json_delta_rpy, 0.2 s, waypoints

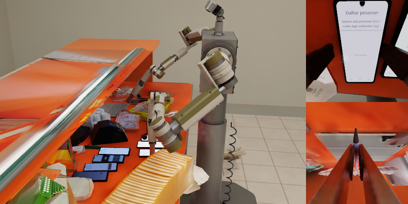R 571 -450 71, 58 1 -81, -2 100 0, 7. L 314 177 27, 0 0 -100, 14 -99 0, 83. Camera 98 1766 884, 12 -93 -34, -99 -13 0

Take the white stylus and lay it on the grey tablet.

{"right": {"position": {"x": 28.8, "y": -13.5, "z": -13.2}, "rotation": {"roll": -0.2, "pitch": 1.6, "yaw": -0.9}, "grip": 0.00}, "left": {"position": {"x": -0.2, "y": -0.1, "z": -0.2}, "grip": 1.00}}
